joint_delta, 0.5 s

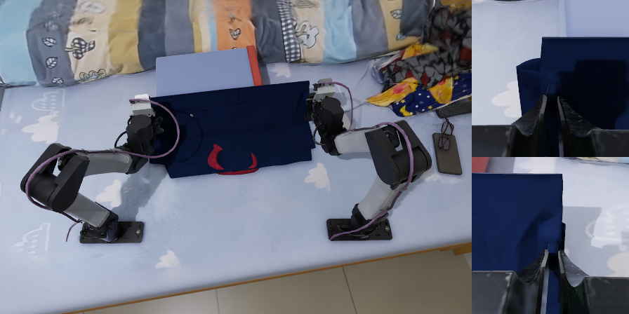R joints 20 100 38 48 12 4, 442 -274 106, 96 13 -23, 13 -99 -1, 9. L joints -29 89 30 44 -35 -8, 389 290 115, 97 12 -21, 12 -99 -1, 10. Camera -209 -21 983, 44 1 -90, -1 -100 -2

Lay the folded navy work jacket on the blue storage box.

R501447522437508492491 L495447517438503503490
